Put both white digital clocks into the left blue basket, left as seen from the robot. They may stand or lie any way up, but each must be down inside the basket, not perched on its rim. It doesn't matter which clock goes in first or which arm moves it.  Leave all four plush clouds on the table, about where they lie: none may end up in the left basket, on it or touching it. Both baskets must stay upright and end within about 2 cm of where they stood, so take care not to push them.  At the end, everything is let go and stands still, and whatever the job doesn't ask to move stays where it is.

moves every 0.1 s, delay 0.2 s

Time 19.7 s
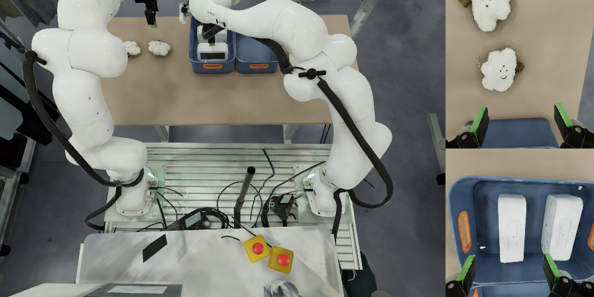C569 R485730463500600500497500600083e564658373 L424730486500600500497500600083e409639369

hold
hold
hold
hold
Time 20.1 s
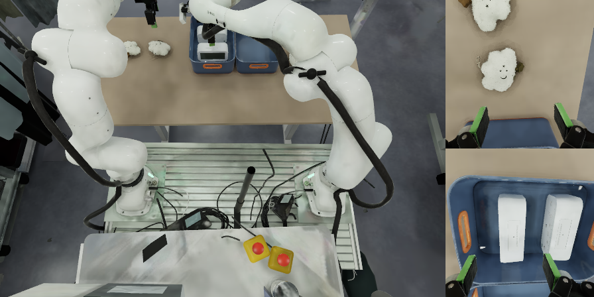C569 R485730463500600500497500600083e564658373 L424730486500600500497500600083e409639369

done
